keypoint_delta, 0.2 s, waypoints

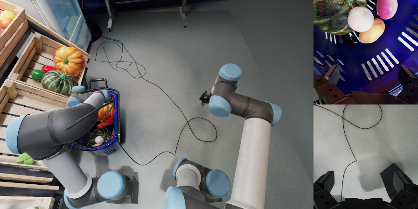R 270 733 431, 2 100 3, 75 1 -66, 85. L -481 1005 441, -1 83 -55, 74 -37 -57, 85. Camera 1362, -1 84 54, 100 2 0

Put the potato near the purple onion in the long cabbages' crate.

R500500500 L511590475538506530508486465
